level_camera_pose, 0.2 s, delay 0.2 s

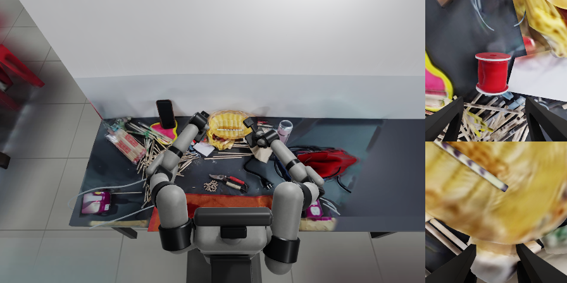R 168 1187 696, -33 83 45, 82 1 58, 34. L -121 1125 682, -9 96 25, 83 21 -52, 60. Camera 1221, -2 87 50, 100 2 0
R542797424467583545582501558034 L470781420491596525583521448060

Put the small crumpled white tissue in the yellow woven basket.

R538783425471585543580497561028 L470781420491596525583521448061
